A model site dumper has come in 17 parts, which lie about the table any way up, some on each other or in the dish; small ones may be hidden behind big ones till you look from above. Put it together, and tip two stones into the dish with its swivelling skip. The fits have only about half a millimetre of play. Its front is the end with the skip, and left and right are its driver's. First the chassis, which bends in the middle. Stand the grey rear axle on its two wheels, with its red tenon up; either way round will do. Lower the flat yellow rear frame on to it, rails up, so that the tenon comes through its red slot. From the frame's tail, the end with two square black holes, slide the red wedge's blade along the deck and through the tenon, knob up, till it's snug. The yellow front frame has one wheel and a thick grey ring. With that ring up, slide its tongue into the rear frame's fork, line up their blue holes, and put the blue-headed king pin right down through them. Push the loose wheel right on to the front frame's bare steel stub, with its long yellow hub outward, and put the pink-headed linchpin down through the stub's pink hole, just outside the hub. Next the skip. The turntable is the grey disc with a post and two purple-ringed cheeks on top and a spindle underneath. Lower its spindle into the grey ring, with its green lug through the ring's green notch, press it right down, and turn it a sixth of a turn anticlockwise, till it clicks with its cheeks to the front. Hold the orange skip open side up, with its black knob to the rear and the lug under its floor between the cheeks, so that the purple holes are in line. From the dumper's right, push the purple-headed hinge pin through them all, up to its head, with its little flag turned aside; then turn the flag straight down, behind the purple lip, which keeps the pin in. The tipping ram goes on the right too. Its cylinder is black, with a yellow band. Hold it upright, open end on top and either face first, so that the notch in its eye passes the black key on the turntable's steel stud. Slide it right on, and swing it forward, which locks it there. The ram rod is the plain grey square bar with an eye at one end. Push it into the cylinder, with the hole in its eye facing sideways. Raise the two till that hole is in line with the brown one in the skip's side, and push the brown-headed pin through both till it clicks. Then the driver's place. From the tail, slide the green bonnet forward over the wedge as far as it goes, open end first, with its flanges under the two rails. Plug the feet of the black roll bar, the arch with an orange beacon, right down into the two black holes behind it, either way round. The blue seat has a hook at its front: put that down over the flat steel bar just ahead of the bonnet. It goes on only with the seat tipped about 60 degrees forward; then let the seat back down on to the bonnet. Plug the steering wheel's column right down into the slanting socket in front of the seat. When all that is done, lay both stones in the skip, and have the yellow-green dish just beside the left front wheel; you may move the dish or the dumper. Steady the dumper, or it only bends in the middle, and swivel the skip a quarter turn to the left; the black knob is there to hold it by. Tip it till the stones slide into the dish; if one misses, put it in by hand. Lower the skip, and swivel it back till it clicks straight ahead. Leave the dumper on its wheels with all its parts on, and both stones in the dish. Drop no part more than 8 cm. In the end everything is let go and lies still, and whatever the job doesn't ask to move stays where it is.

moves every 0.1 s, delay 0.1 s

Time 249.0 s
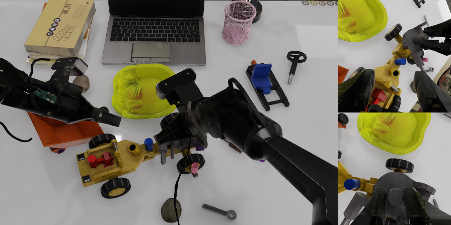C555 R507654349473586544583498555020 L470645345568571516567448447049

R498500498499479500490
R498500498499479500490
R498500498499483501490
R497499498499486501490
